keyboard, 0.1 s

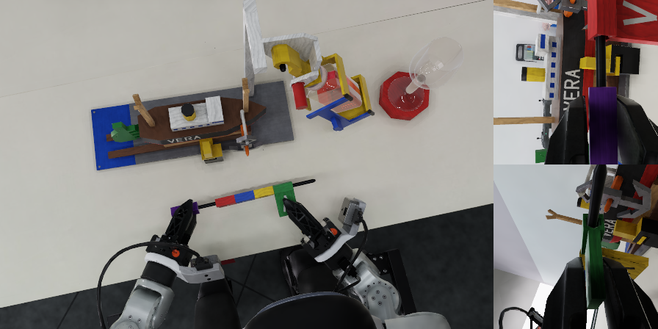R 68 742 82, -69 -20 70, -1 96 27, 9. L -93 741 72, 35 28 89, 12 93 -34, 15. Camera 844, 0 98 19, 100 0 0

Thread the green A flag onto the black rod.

R> f1 z11 L> x15
